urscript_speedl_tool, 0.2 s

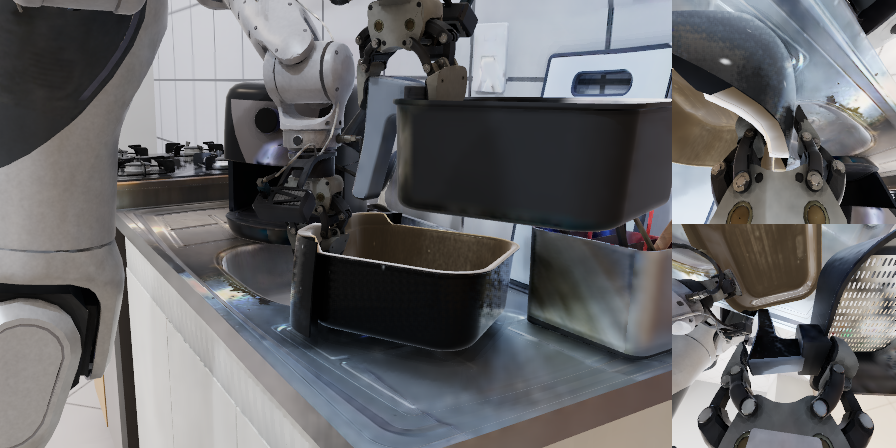R 75 33 705, 4 100 8, 76 2 -65, 101. L -29 237 841, 2 100 -2, -90 3 43, 30. Camera 320, 0 22 98, 100 0 0

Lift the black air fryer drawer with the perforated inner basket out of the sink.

speedl(in_tool([0.003, -0.006, 0.001, 0.03, 0.02, 0.00]), a=5) # right
rq_move(128) # right
speedl(in_tool([0.001, 0.001, 0.022, 0.00, 0.00, 0.00]), a=5) # left
rq_move(255) # left
